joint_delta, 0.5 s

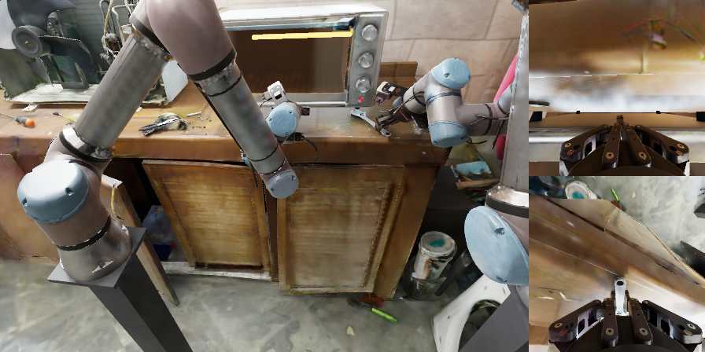R joints 95 -62 130 -193 -74 -20, 553 -216 21, 53 32 -79, -52 86 0, 21. L joints 27 -43 112 -206 -34 -38, 602 80 54, 92 2 -38, -2 100 1, 0. Camera -355 -16 577, 74 17 -65, 16 -98 -7

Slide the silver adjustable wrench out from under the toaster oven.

R443464515597617291479 L501497499495503501500
